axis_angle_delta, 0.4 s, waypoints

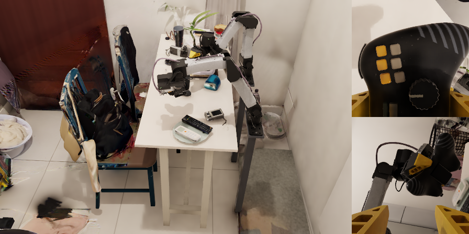R 353 4 248, 46 88 11, 15 5 -99, 45. L 417 173 201, 11 -76 -64, 35 -57 74, 68. Camera 316 1607 1203, 6 -76 -65, -100 -7 -1

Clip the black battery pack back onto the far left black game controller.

right position: 0.0 0.0 0.0; gripper: 4.6
left position: 0.1 -0.7 -1.4; rotation: 0.36 -0.61 -0.71 23.2; gripper: 4.6
